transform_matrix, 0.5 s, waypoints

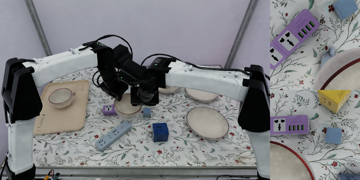R 281 3 164, 48 12 -87, 8 -99 -9, 44. L 308 99 155, 13 -15 -98, -61 -79 4, 4. Camera -199 12 654, 75 3 -66, 1 -100 -2
right matrix: 0.873 0.077 0.482 0.281 0.023 -0.993 0.117 0.003 0.488 -0.091 -0.868 0.164; gripper: 0.044
left matrix: 0.778 -0.614 0.134 0.308 -0.596 -0.788 -0.152 0.099 0.199 0.038 -0.979 0.155; gripper: 0.004

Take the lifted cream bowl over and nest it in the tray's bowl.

right matrix: 0.876 0.076 0.475 0.273 0.029 -0.994 0.104 -0.004 0.481 -0.077 -0.874 0.206
left matrix: 0.779 -0.613 0.133 0.309 -0.591 -0.788 -0.171 0.098 0.210 0.055 -0.976 0.160; gripper: 0.000
